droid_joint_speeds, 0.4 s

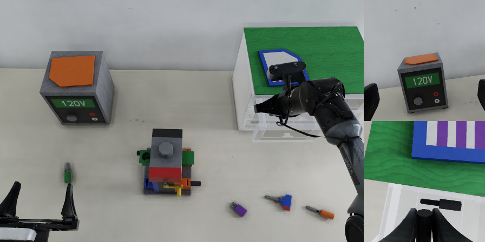R joints 7 97 -85 -1 55 -2, 425 -245 228, 45 3 -89, 15 -99 5, 14. L joints 0 2 -1 7 1 1, 187 297 262, 100 1 6, 2 -99 -12, 99. Camera 4 4 865, 51 0 -86, 1 -100 0

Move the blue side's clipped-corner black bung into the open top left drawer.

[-0.07, 0.04, 0.11, 0.03, -0.11, 0.01, 1.00, 0.00, 0.00, 0.00, 0.00, 0.00, 0.00, 0.00]
